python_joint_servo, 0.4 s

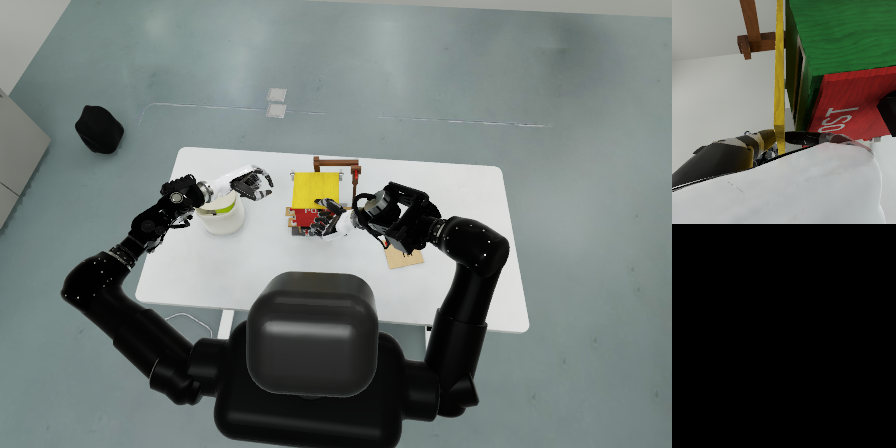R joints 120 -16 -34 84 120 -23 -16, 463 35 189, 73 67 -11, -16 1 -99, 4, tips -24 141 198, -32 165 213, -39 127 163, -60 130 156, -82 134 150. L joints -69 57 -19 -83 24 -18 13, 474 151 237, -9 -96 -26, 98 -5 -19, 15, tips 28 119 189, 30 171 199, 37 127 148, 58 132 141, 79 136 135. Camera -81 -48 1099, 47 2 -88, 4 -100 -1
right.servo_j([2.100, -0.273, -0.589, 1.464, 2.098, -0.404, -0.272])
right.gripper.move(0.004)
right.move_thumb(-0.024, 0.141, 0.198)
right.move_index(-0.032, 0.165, 0.213)
right.move_middle(-0.039, 0.127, 0.163)
right.move_ring(-0.060, 0.130, 0.156)
right.move_little(-0.082, 0.134, 0.150)
left.servo_j([-1.209, 0.989, -0.327, -1.443, 0.419, -0.318, 0.234])
left.gripper.move(0.015)
left.move_thumb(0.028, 0.119, 0.189)
left.move_index(0.030, 0.171, 0.199)
left.move_middle(0.037, 0.127, 0.148)
left.move_ring(0.058, 0.132, 0.141)
left.move_little(0.079, 0.136, 0.135)

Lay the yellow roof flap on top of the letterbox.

right.servo_j([2.094, -0.276, -0.595, 1.492, 2.084, -0.372, -0.234])
right.gripper.move(0.018)
right.move_thumb(-0.024, 0.140, 0.198)
right.move_index(-0.033, 0.171, 0.214)
left.gripper.move(0.020)
left.move_thumb(0.028, 0.120, 0.189)
left.move_index(0.030, 0.170, 0.199)
